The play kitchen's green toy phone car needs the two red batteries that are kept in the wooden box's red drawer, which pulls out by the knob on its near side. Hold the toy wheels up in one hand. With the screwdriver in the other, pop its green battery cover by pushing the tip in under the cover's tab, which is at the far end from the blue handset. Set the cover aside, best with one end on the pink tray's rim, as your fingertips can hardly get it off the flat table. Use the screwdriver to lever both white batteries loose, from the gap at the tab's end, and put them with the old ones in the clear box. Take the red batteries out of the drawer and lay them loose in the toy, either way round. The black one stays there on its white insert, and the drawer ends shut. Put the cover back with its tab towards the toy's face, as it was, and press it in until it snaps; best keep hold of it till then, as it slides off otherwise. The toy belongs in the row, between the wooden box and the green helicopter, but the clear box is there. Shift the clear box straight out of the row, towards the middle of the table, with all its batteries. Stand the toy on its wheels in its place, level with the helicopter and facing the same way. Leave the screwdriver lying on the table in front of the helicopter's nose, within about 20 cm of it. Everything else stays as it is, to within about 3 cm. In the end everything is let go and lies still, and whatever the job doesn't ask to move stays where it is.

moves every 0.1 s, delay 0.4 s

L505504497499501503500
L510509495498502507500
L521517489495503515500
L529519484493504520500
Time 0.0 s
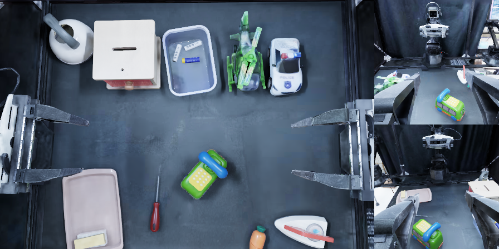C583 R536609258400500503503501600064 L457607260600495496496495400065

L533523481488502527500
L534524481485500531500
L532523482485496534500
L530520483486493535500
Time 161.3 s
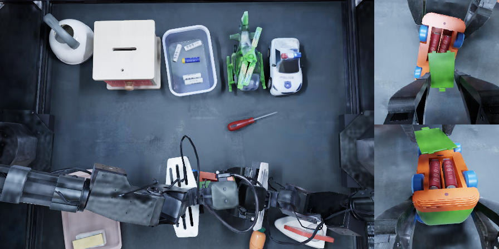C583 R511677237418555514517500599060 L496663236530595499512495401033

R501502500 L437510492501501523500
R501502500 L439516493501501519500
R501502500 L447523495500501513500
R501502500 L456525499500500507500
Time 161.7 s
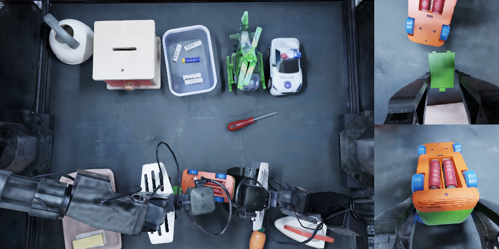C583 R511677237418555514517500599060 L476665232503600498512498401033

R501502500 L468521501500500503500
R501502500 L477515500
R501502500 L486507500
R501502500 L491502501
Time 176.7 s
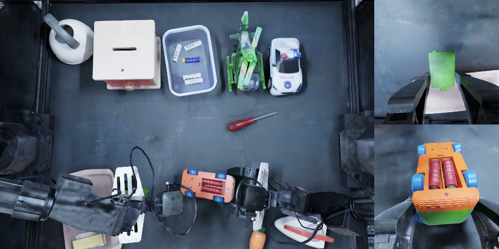C583 R511677237418555514517500599060 L465669232498600499504499400035

R501502500 L560482510500506483500
R502502500 L555496507500504488500
R501502500 L543511504500502494500
R501502500 L535518502
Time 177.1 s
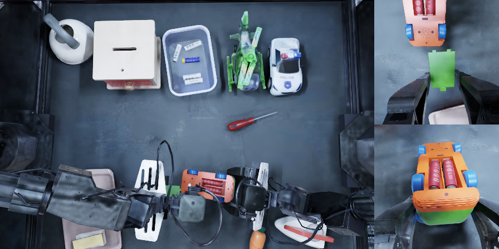C583 R511677237418555514517500599060 L486661236528596498490501401035

R501502500 L525518500
R501502500 L519515500
R501502500 L512507500
L508501501
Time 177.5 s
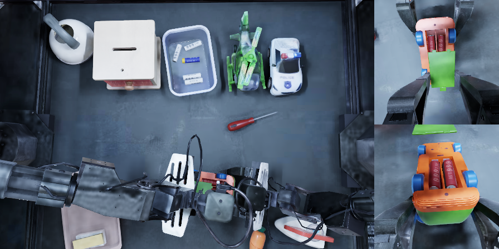C583 R511677237418555514517500599060 L501662237537593497486502401035

R501502500 L505499501
R501502500 L504499502
R502502500 L504499502
R501502500 L504499502
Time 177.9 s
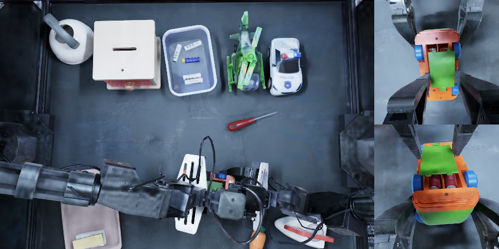C583 R511677237418555514517500599060 L505666237537593497486502401035

R501502500 L504499501
R501502500 L502500501
hold
R501502500
R501502500
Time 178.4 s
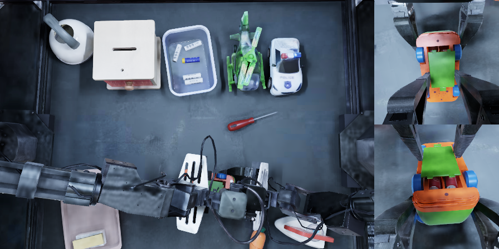C583 R511677237418555514517500599060 L506666237537593497486502401035

R501502500
R502502500 L501502499
R502502500 L502505499
R501502500 L502505499
R501502500 L502504499
R501502500 L501503499
R501502500 L500502500
L499502500
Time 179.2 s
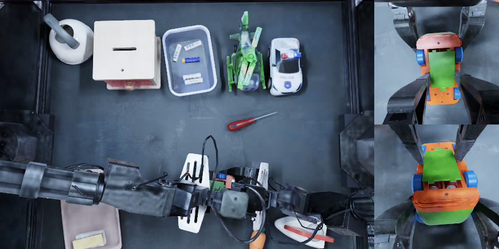C583 R511677237418555514517500599060 L507667237538593497486502401035

R502502500
L499502500
R501502500 L499502500
R501502500
R501502500
L499502500500500500490
R501502500 L499503500
L499504501
R501502500 L499505502
R501502500 L499505502
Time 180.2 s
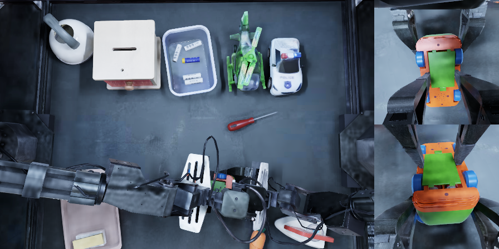C583 R511677237418555514517500599060 L507668237538592496486502401034

R501502500 L499506502
R501502500 L499506503
R501502500 L499507503
R501502499 L499507504
